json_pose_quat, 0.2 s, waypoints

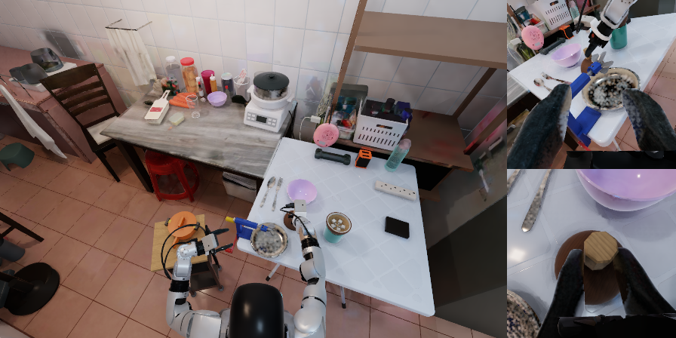R 474 -165 77, 73 2 -69, 3 -100 -1, 24. L 304 115 188, 45 -87 -21, -87 -37 -33, 46. Camera -66 -7 1034, 65 4 -76, 4 -100 -2
{"right": {"position": [0.474, -0.165, 0.077], "rotation": [0.008, -0.918, -0.012, -0.395], "gripper": 0.024}, "left": {"position": [0.304, 0.115, 0.188], "rotation": [0.232, 0.586, -0.509, 0.586], "gripper": 0.046}}

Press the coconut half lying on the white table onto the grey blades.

{"right": {"position": [0.481, -0.178, 0.086], "rotation": [-0.010, -0.910, 0.002, -0.416], "gripper": 0.000}, "left": {"rotation": [0.231, 0.586, -0.510, 0.586]}}
